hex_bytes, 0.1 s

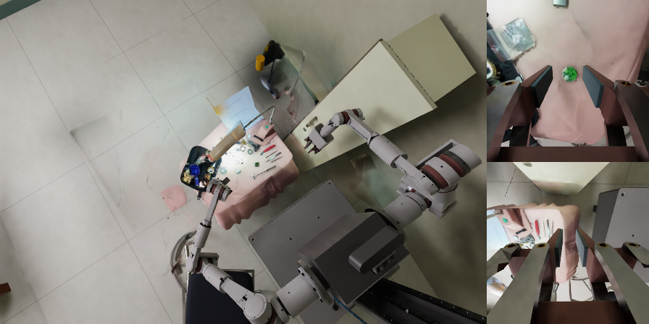R 311 1153 344, -8 100 -5, 58 1 -82, 19. L -93 1405 204, 14 98 16, 72 1 -69, 43. Camera 1436, 0 97 24, 100 0 0

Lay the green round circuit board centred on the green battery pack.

800800800800800800BE57F37FC7FE8008008006ED
